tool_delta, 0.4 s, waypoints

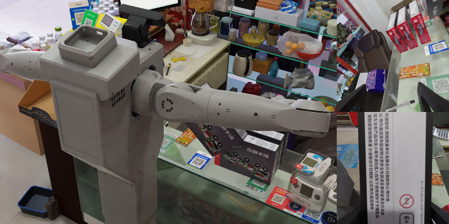R 224 1126 1577, -77 45 45, 51 2 86, 58. L -144 1168 1920, 93 24 -27, -36 50 -79, 61. Base. Head 0 55. Camera 1466, 0 58 82, 100 0 0

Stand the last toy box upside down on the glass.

R417511471497451498459 L423461452505464532488 B500500500
